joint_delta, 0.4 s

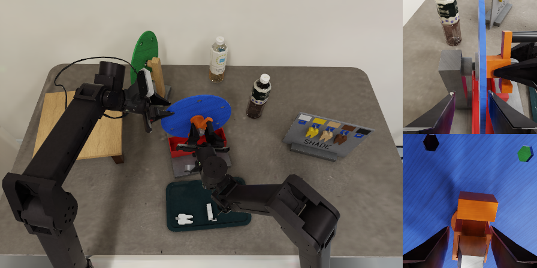R joints 47 114 53 64 34 -152, 424 2 180, 98 22 -1, -19 85 49, 40. L joints -10 111 104 -47 48 52, 447 91 238, 22 -80 -56, -97 -24 -5, 33. Camera 1 3 873, 50 -1 -87, 0 -100 1

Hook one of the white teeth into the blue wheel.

R502504498509505500502 L500499498471505501505
